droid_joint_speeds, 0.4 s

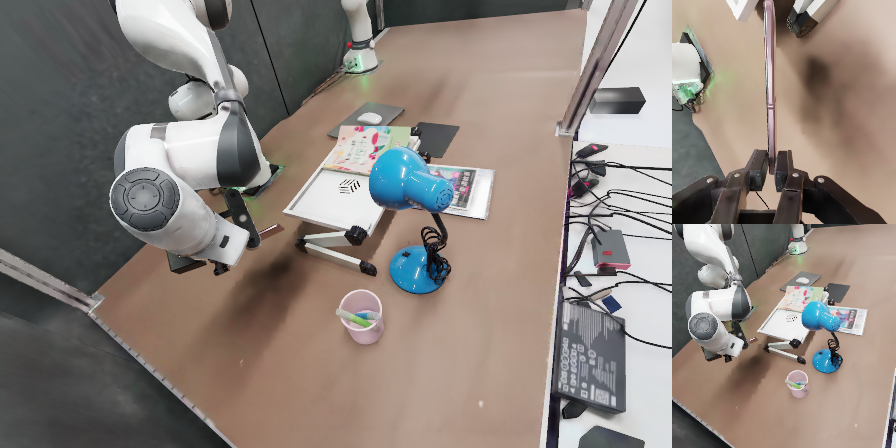R joints -15 28 -35 -99 1 92 -105, 312 -390 183, -52 21 -83, 66 -51 -55, 8. Camera 826 -547 642, -46 51 -73, 86 47 -21

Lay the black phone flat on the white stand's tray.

[0.05, -0.05, 0.04, 0.05, 0.24, -0.26, 0.39, 1.00]
